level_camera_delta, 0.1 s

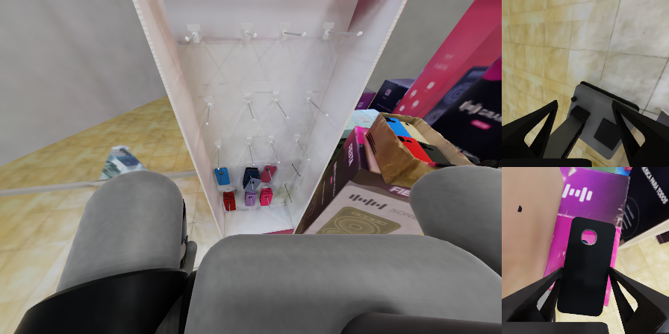R 813 379 327, 11 77 62, 98 1 -17, 76. L -297 868 -83, -15 87 -46, -31 40 86, 89. Base. Camera 446, 0 72 69, 100 0 0

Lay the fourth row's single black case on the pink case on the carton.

R500504500500498499495 L500500500500500500500 B500500500
